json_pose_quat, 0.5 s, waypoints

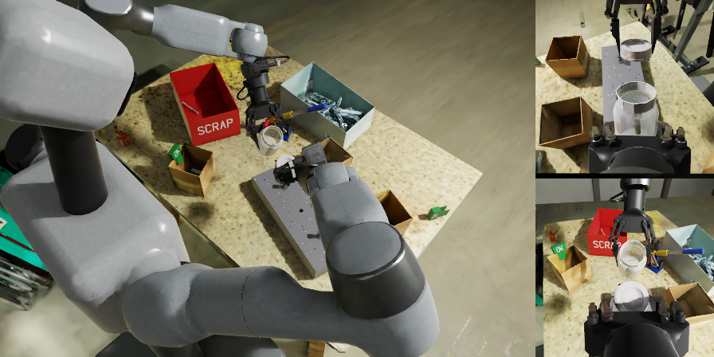R 454 -44 245, 31 69 -65, 94 -34 7, 62. L 507 75 202, -17 -49 -86, -92 38 -3, 69. Camera -48 -480 1045, 43 44 -79, 71 -70 0
{"right": {"position": [0.454, -0.044, 0.245], "rotation": [0.210, -0.736, -0.533, -0.360], "gripper": 0.062}, "left": {"position": [0.507, 0.075, 0.202], "rotation": [0.215, 0.532, -0.803, 0.160], "gripper": 0.069}}

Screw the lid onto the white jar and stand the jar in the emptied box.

{"right": {"position": [0.478, 0.004, 0.282], "rotation": [0.228, -0.601, -0.666, -0.379], "gripper": 0.022}, "left": {"gripper": 0.029}}
